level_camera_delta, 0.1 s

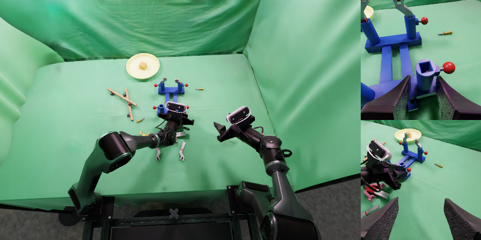R 183 708 360, -45 54 71, 84 -1 54, 69. L 7 846 482, 21 50 84, 97 0 -25, 39. Camera 883, 1 89 46, 100 -1 0

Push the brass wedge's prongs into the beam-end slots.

R500500500500500500501 L495485477499500498500
